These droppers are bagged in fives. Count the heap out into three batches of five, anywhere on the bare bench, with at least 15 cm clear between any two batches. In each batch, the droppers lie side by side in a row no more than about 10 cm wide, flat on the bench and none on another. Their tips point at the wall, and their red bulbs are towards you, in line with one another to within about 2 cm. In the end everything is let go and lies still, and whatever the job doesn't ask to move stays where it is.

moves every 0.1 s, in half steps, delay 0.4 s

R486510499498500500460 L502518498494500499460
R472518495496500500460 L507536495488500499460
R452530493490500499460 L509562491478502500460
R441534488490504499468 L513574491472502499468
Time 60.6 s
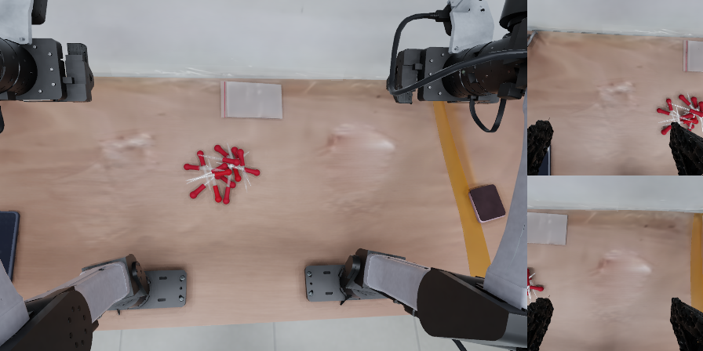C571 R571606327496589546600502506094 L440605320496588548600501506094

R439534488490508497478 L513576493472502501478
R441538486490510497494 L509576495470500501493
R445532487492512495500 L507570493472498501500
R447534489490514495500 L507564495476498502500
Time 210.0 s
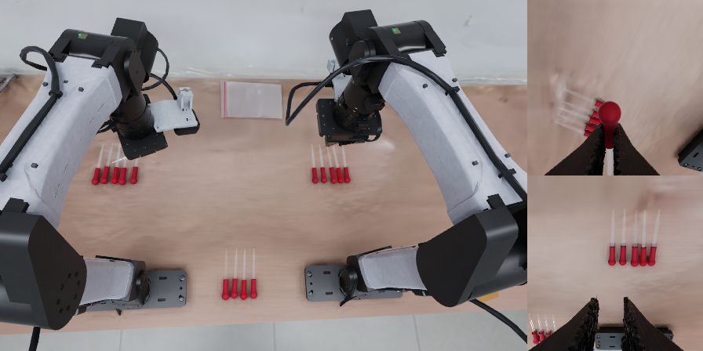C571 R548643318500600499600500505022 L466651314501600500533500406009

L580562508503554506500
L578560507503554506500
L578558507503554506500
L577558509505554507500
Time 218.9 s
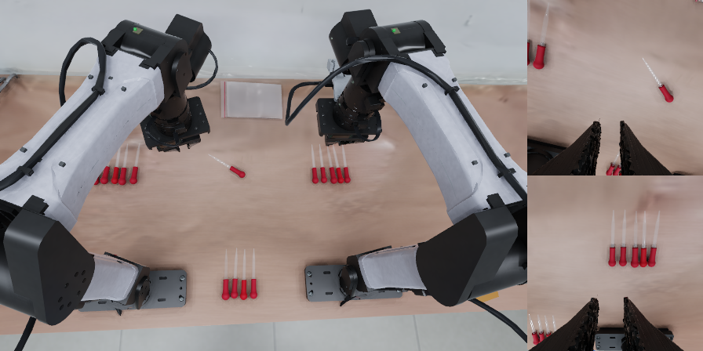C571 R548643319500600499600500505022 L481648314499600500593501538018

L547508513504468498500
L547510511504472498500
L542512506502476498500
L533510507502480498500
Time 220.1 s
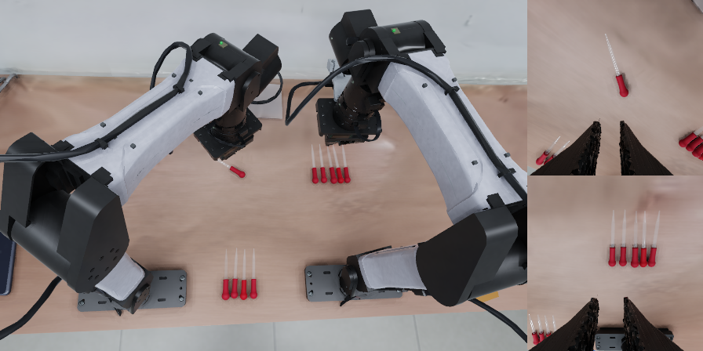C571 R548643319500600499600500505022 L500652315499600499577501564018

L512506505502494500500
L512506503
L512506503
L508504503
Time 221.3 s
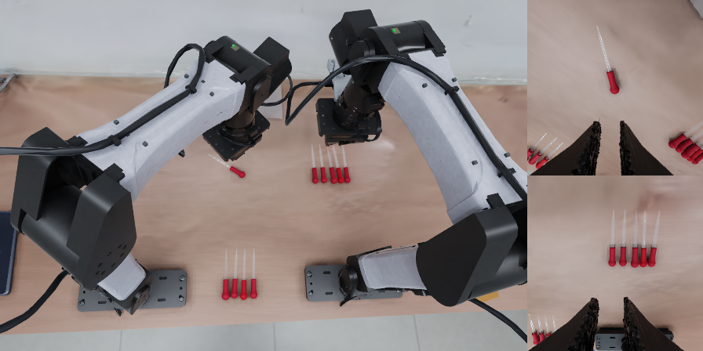C571 R548643319500600499600500505022 L503653316499600500574500567018

L496554498500478500500
L491572493498474502500
L491578493498472502500
L492576497500472500500
L494576499502472498500
L494576501502470498500
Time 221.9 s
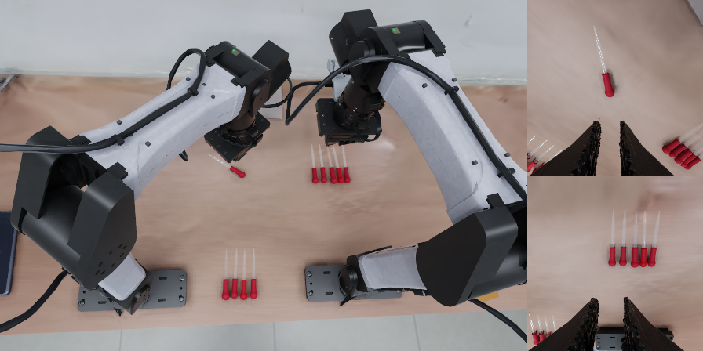C571 R548643319500600499600500505022 L503658316500600501568499573018

L494572501500478500500
L492566501498486502500
L492544499498492502500
L488528497500494502500
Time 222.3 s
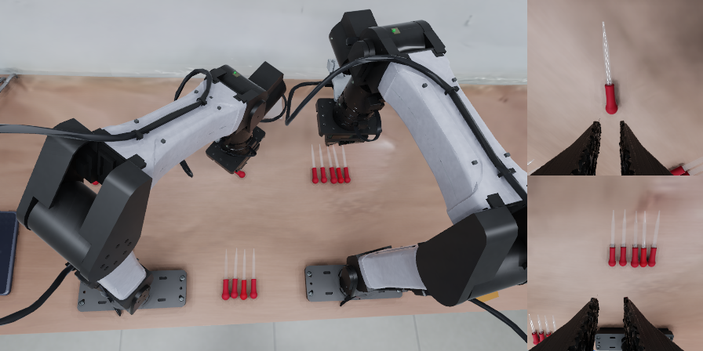C571 R548643319500600499600500505022 L503669315500600501559499581018

L486514495
L485512491
L483512488
L481512488496498504500
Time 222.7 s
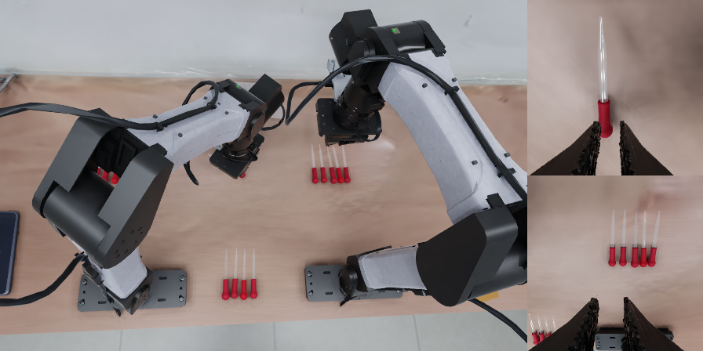C571 R548643319500600499600500505022 L504675316501600501554499584018

L485516491
L492520497
L496524500
L496530502
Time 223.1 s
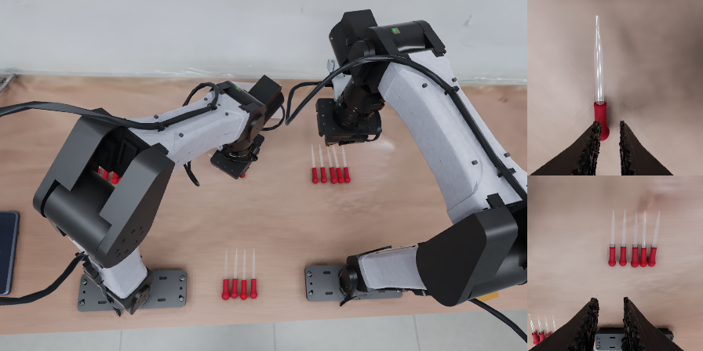C571 R548643319500600499600500505022 L504677316501600501554499584018

L496526502500500502488
L496518502500500502488
L496498502500500502494
L496486502
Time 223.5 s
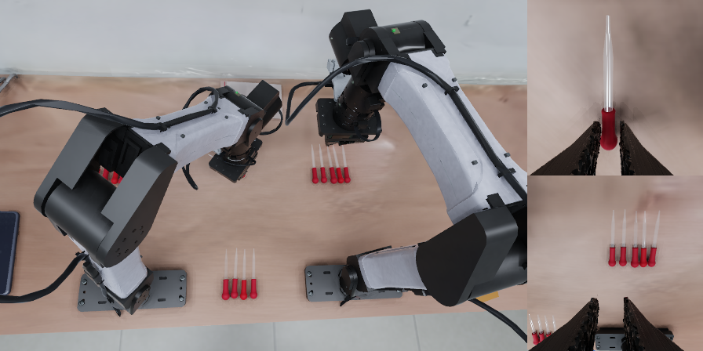C571 R548643319500600499600500505022 L503679315500600500554500584018

L496462498
L497438494500502502500
L497422474508516503500
L494412455518530502500
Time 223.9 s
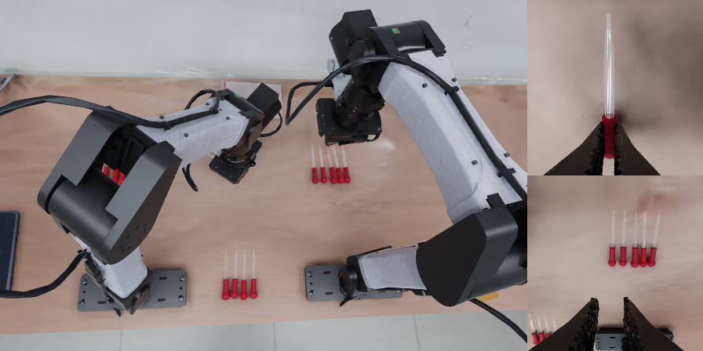C571 R548643319500600499600500505022 L503680315500600500554500584009

L493424431524544504500
L486450410523552510500
L481466410521552514500
L480466418523552516500
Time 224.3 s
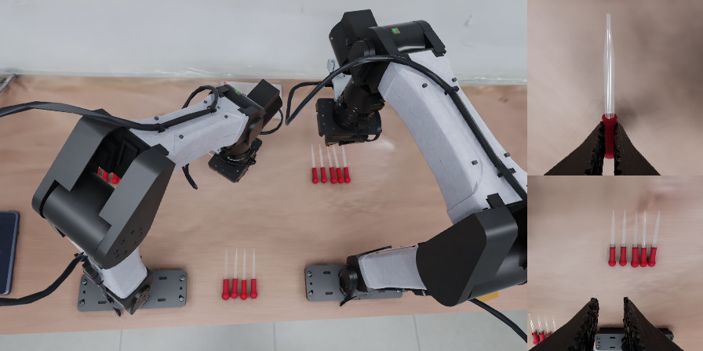C571 R548643319500600499600500505022 L504673314501600503556496583009

L483452430527552517500
L482442434529552517500
L478442436528550521500
L472444435528548523500
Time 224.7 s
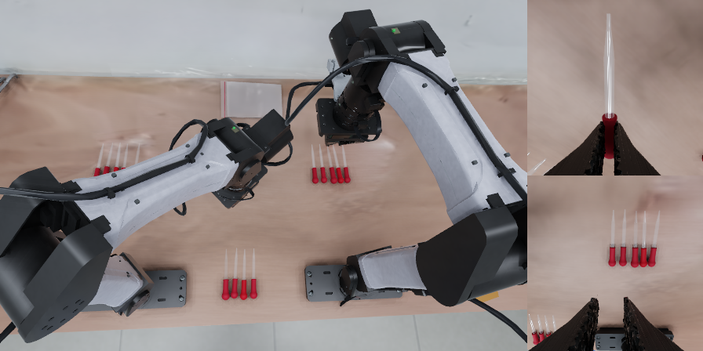C571 R548643319500600499600500505022 L504667299501599514575490565009

L468446435528548527500
L466446436529546529500
L466444438529544531500
L469438443531540529500
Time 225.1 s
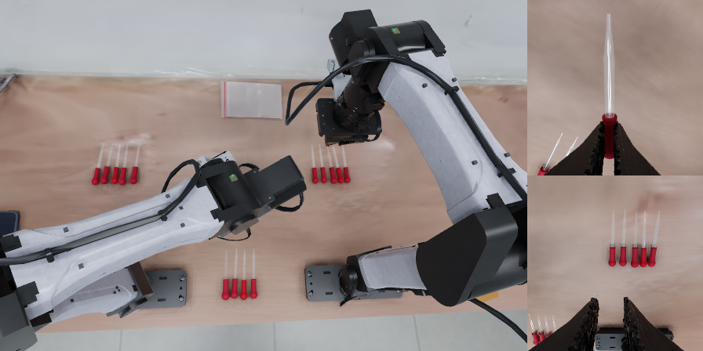C571 R548643319500600499600500505022 L506659287504596527590485541009

L473428447534538525500
L475424451534536523500
L473432463530528523500
L472442475528520523500
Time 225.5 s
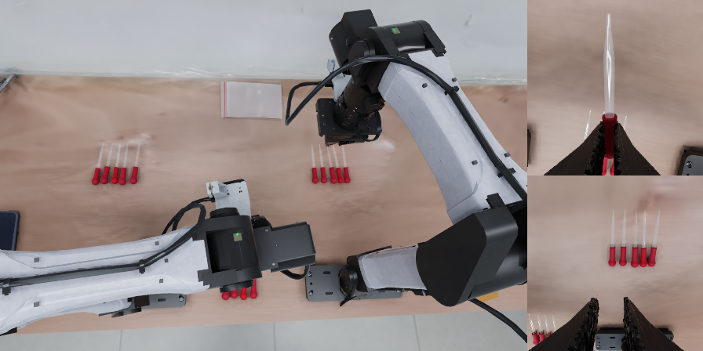C571 R548643319500600499600500505022 L504654273500593537599495513009

L472460495522508518500
L475470508517502512500
L478474516513500507500
L485476515512500505500
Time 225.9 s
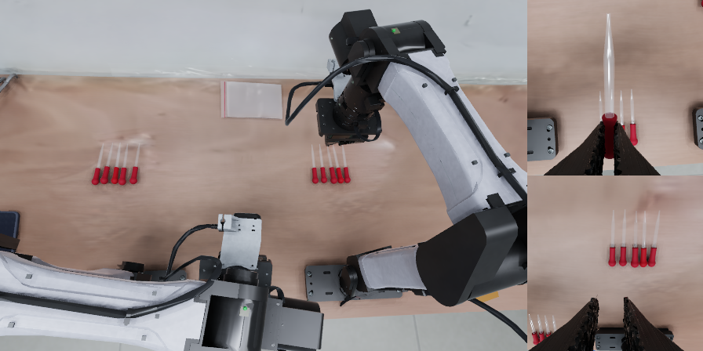C571 R548643319500600499600500505022 L504646263502588547600502493009

L489478513510502505500
L489478511510502505500
L491482509508502505500
L493488505506502503500
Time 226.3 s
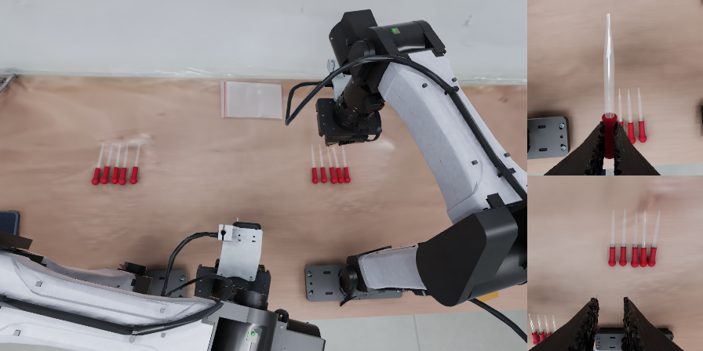C571 R548643319500600499600500505022 L502645262499587550600506492009

L496494504
hold
hold
hold
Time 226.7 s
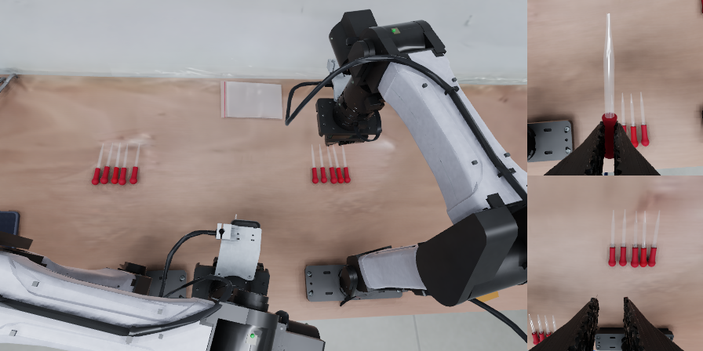C571 R548643319500600499600500505022 L501643264498585553599507492009

hold
L509518495488498497500
L515536489478496496500
L530556479468494495500
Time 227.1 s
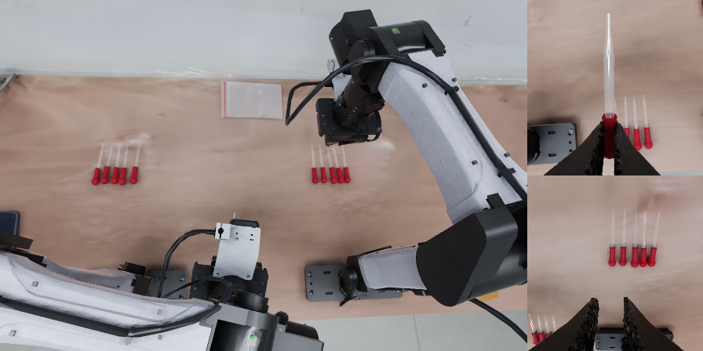C571 R548643319500600499600500505022 L501642264497584554599508492009

L545576468460494494500
L554590459456496496500
L563596454454496496500
L567594450452496493500
L569592448453496491500
L563592452451496489500
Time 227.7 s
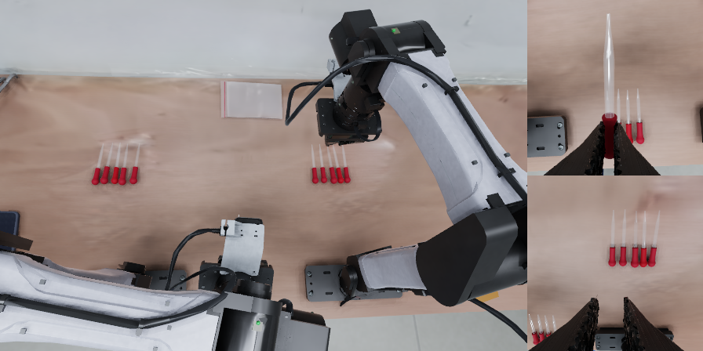C571 R548643319500600499600500505022 L505648262497590544600506495009

L557590455451496489500
L544586464451496489500
L537582469451496487500
L527576474463500490500
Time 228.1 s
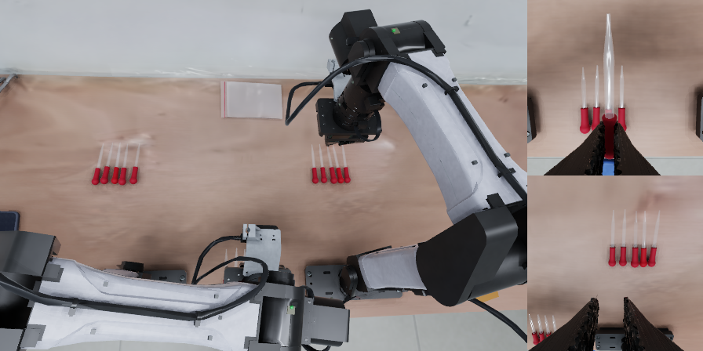C571 R548643319500600499600500505022 L513660257496596528600505498009

L520570478473502491500
L520550478481504492500
L516534481483504492500
L515522485485504493500
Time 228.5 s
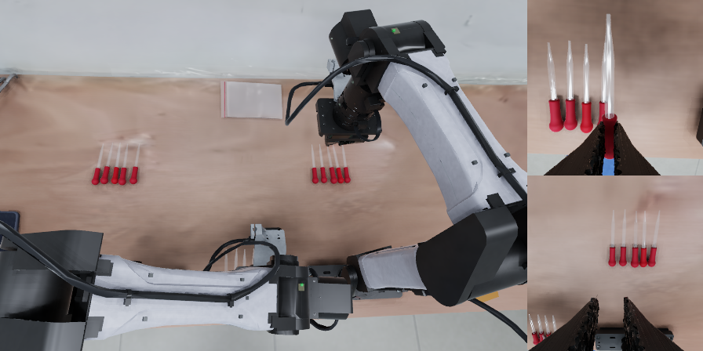C571 R548643319500600499600500505022 L516670256496599511600503503009

L511520487486502495500
L507520489486502495500
L505520488488502497500
L505524490490502497500
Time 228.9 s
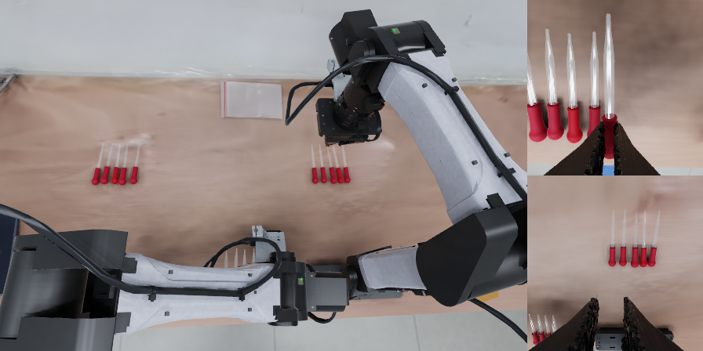C571 R548643319500600499600500505022 L518674254498600508600502502009

L507524493492502497500
L506522497
L506522499
L504516498498500498509
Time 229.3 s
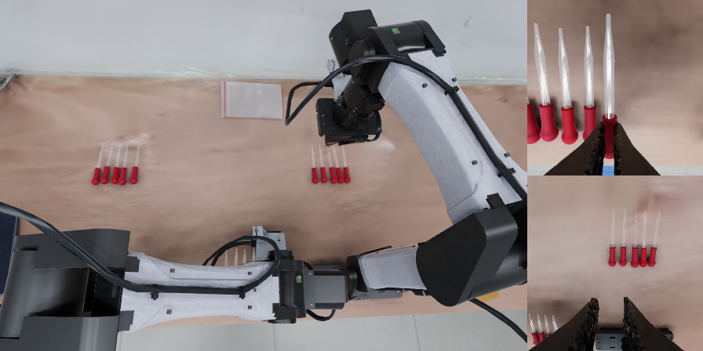C571 R548643319500600499600500505022 L518676253499600505600501501009

L504512498498500498509
L502494500500500498506
L502480502
L500462504
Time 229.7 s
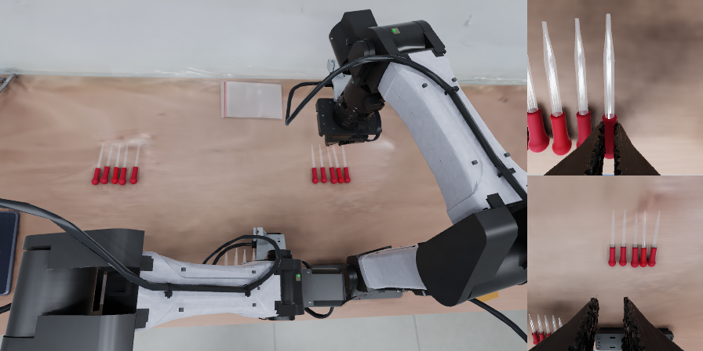C571 R548643319500600499600500505022 L519679253499600503600501500011

L497444506
L491414513514502499500
L484392519526506498500
L463382527540508502500
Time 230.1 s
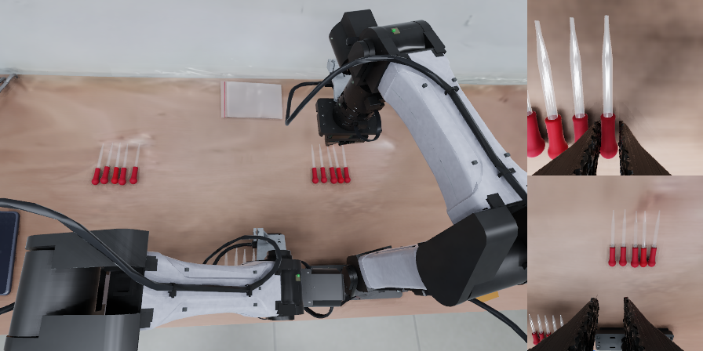C571 R548643319500600499600500505022 L519680253499600503600501500017

L445382533550510505500
L428388541555508509540
L421390549559506510540
L421392553559504510540
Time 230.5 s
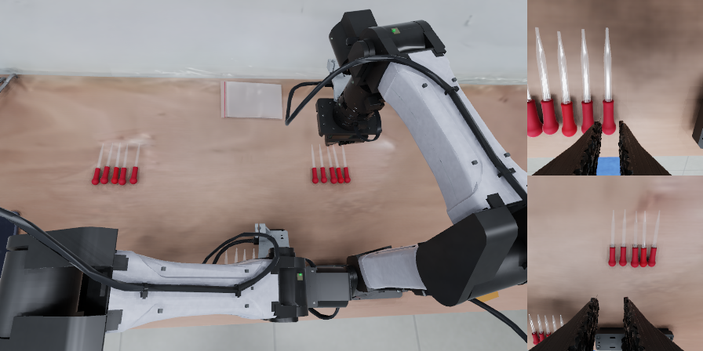C571 R548643319500600499600500505022 L519668254502600509600498498017

L423392553560502508538
L435406548552500505528
L446420543544500502510
L462440537532498501500
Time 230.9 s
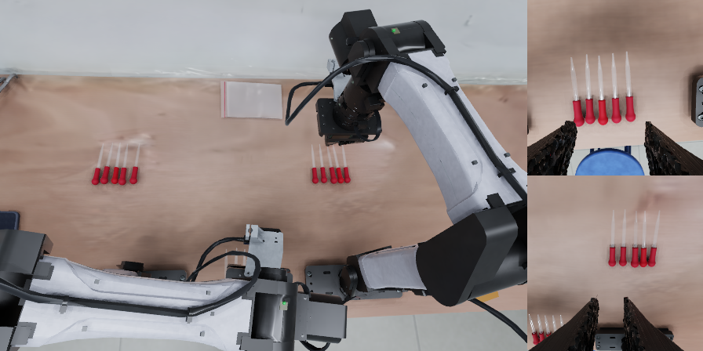C571 R548643319500600499600500505022 L510655257500595531600503491066

L475454530522498498500
L486462523516498496500
L490466517513498495500
L491466515513498495500
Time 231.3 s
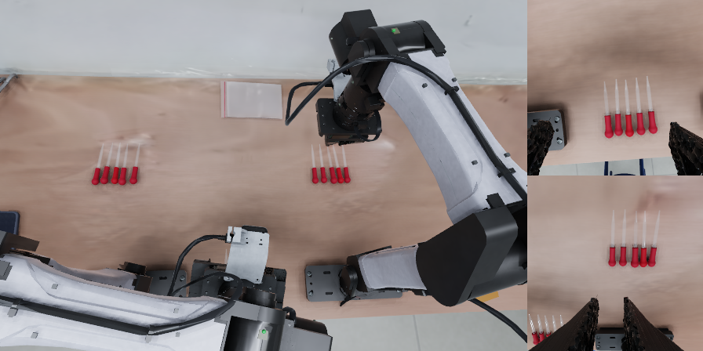C571 R548643319500600499600500505022 L503647261497588547599509490093

L493466515511500493500
L493472513511500495500
L493482509506500497500
L498494504
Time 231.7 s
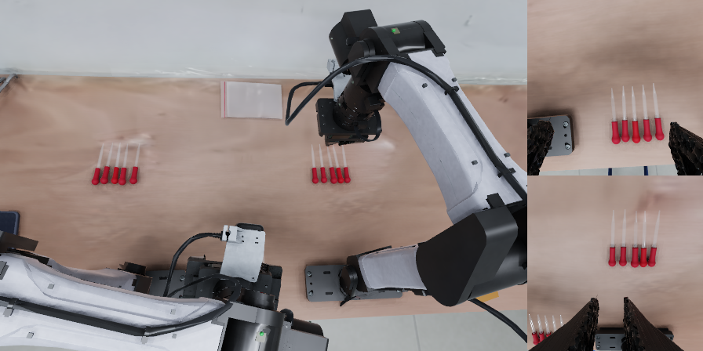C571 R548643319500600499600500505022 L502646262496587549599510491093

hold
hold
hold
hold
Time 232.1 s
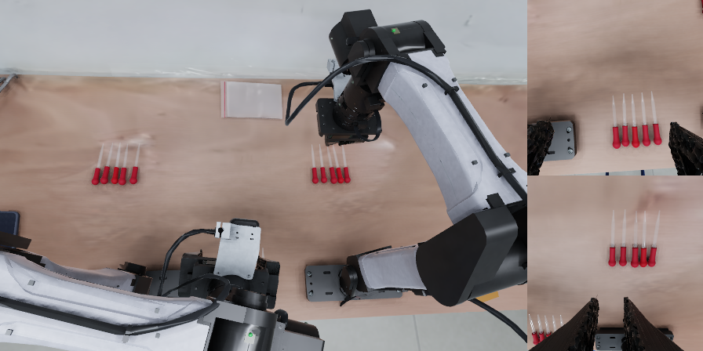C571 R548643319500600499600500505022 L501642264498585553599508492093

hold
hold
hold
hold
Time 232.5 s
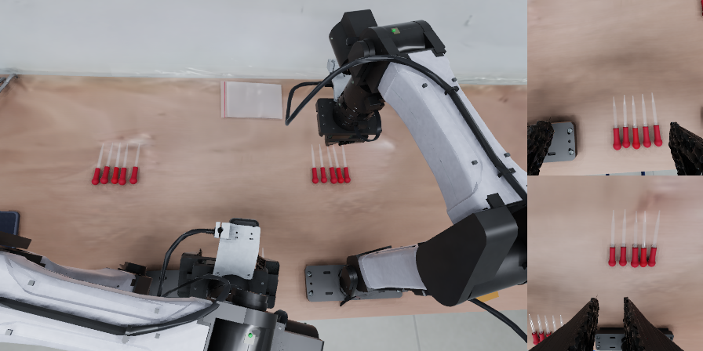C571 R548643319500600499600500505022 L501642264498585553599508492093

hold
hold
hold
hold
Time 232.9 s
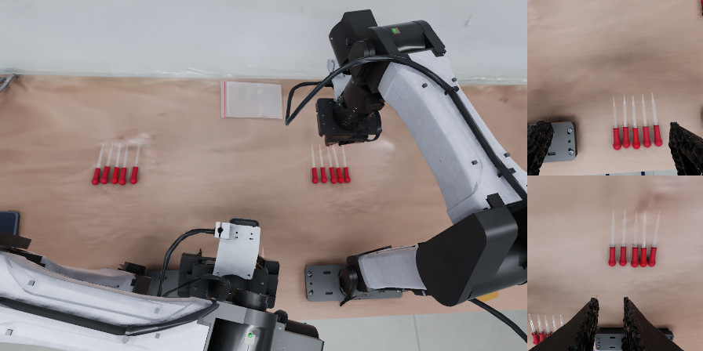C571 R548643319500600499600500505022 L501642264498585553599508492093

hold
hold
hold
hold
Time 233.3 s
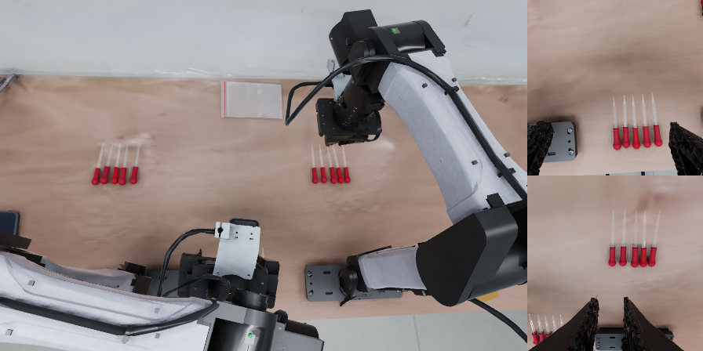C571 R548643319500600499600500505022 L501642264498585553599508492093

hold
hold
hold
hold
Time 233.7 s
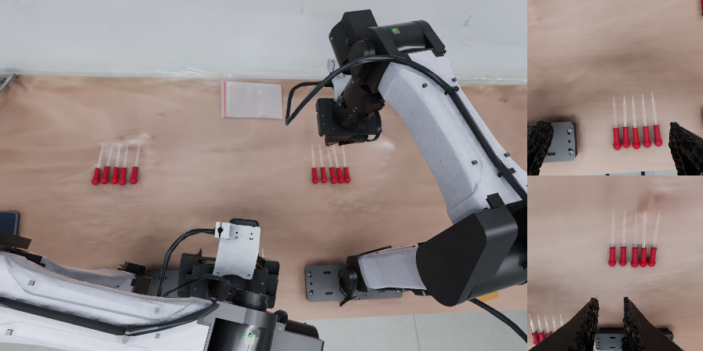C571 R548643319500600499600500505022 L501642264498585553599508492093

done
